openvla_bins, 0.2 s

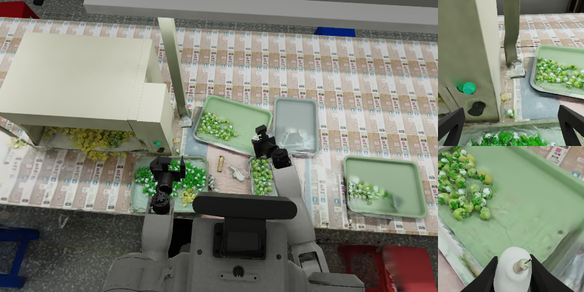R 169 -27 1331, -36 -38 85, 89 -41 19, 28. L -195 48 1179, 6 -74 67, 100 8 0, 89. Camera 1297, 2 -40 -92

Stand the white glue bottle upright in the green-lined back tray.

135 94 147 128 129 131 0 128 128 128 128 128 128 253
